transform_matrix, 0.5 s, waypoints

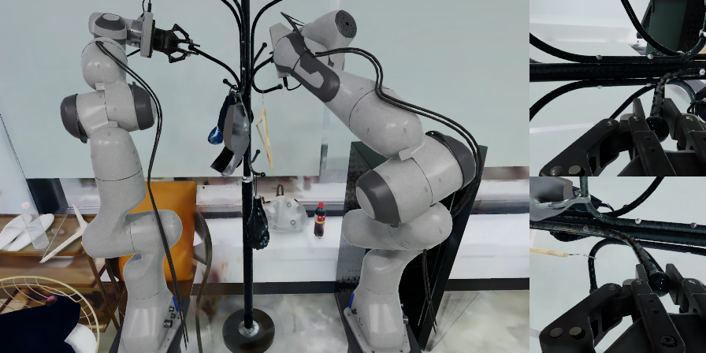R 409 -48 1530, 82 47 -33, 28 18 94, 23. L 545 229 1539, 12 -95 -27, -8 26 -96, 24. Camera -749 -8 1703, 88 0 -47, -1 -100 -1
right matrix: -0.507 0.279 0.816 0.409 0.862 0.179 0.475 -0.048 -0.013 0.944 -0.331 1.530; gripper: 0.023
left matrix: -0.989 -0.084 0.125 0.545 -0.143 0.260 -0.955 0.229 0.048 -0.962 -0.269 1.539; gripper: 0.024

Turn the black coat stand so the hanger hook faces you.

right matrix: -0.504 0.299 0.810 0.407 0.863 0.162 0.478 -0.027 0.011 0.940 -0.340 1.529; gripper: 0.000
left matrix: -0.999 -0.027 0.048 0.565 -0.053 0.284 -0.957 0.235 0.012 -0.958 -0.285 1.534; gripper: 0.000
